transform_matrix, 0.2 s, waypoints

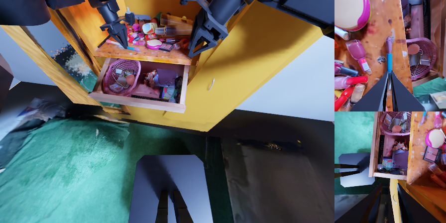R 539 -54 86, 12 43 -89, 99 -8 9, 34. L 718 226 13, -5 -20 -98, -93 37 -3, 6. Base. Camera 217 26 247, 50 0 -87, 0 -100 0
right matrix: 0.033 0.993 0.118 0.539 0.897 -0.081 0.435 -0.054 0.441 0.091 -0.893 0.086; gripper: 0.034
left matrix: -0.365 -0.930 -0.051 0.718 -0.908 0.368 -0.198 0.226 0.203 -0.026 -0.979 0.013; gripper: 0.006
base: 0.000 0.000 0.000

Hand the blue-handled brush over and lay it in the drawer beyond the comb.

right matrix: 0.035 0.992 0.119 0.539 0.897 -0.084 0.434 -0.054 0.441 0.092 -0.893 0.086
left matrix: -0.370 -0.927 -0.061 0.716 -0.907 0.375 -0.189 0.225 0.198 -0.014 -0.980 0.010; gripper: 0.000
